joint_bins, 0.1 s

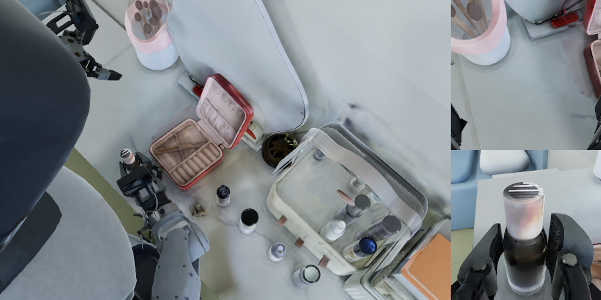R joints -91 -84 52 -81 -107 -36 -23, 231 173 88, 21 98 0, 98 -21 0, 39. L joints 109 -80 -123 -134 50 -30 -61, 353 341 225, 78 -23 -58, -27 -96 1, 121. Camera 149 -224 1021, 26 25 -93, 70 -71 0

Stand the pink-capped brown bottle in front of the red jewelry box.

129 128 127 130 128 128 127 61 128 128 128 128 128 128 128 255
